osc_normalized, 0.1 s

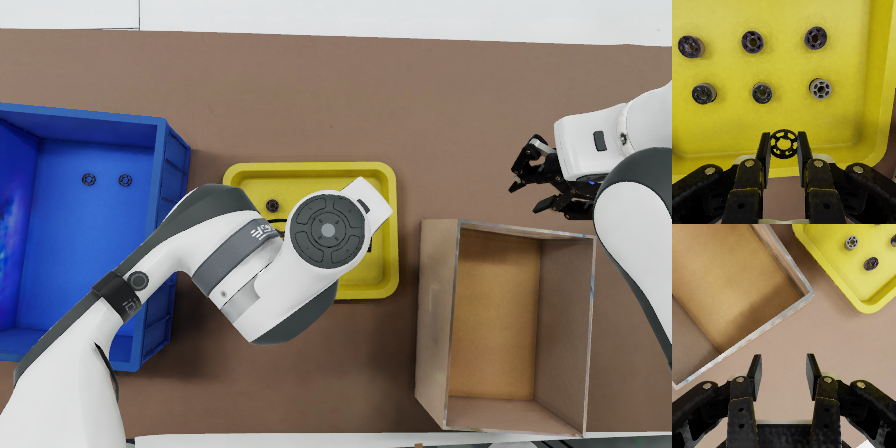R 547 -304 251, -14 14 -98, 66 75 1, 43. L 481 -13 131, 0 -2 -100, -6 -100 2, 24. Camera 457 2 862, 8 -4 -100, 0 -100 4

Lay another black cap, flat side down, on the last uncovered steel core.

[0.000, 0.000, 0.000, 0.000, 0.000, 0.000, 0.02, 0.006, -0.033, -0.022, -0.002, 0.000, -0.017, 1.00]
